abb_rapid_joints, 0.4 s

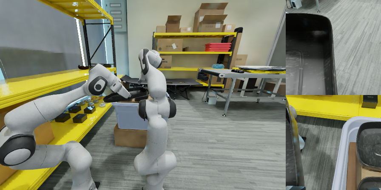R joints 15 -2 -11 -65 32 62 -34, 434 -98 731, -12 47 -87, 99 16 -4, 49. L joints -32 -52 -10 -128 -23 120 69, 216 -54 691, 38 -62 -69, -88 -48 -6, 13. Camera -520 -225 943, 94 9 -32, 10 -100 0
T_ROB_R: MoveAbsJ [15.2,-2.4,-10.6,-65.5,32.2,62.3,-34.2], vmax, fine, tool0;
T_ROB_R: g_MoveTo 49.5;
T_ROB_L: MoveAbsJ [-32.3,-52.5,-10.2,-127.9,-22.8,120.3,69.0], vmax, fine, tool0;
T_ROB_L: g_MoveTo 12.8;

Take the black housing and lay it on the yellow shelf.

T_ROB_R: MoveAbsJ [14.9,-4.4,-10.0,-72.5,28.7,78.6,-14.1], vmax, fine, tool0;
T_ROB_R: g_MoveTo 50.6;
T_ROB_L: MoveAbsJ [-22.1,-60.8,-4.4,-120.0,-12.8,104.4,59.6], vmax, fine, tool0;
T_ROB_L: g_MoveTo 0.0;
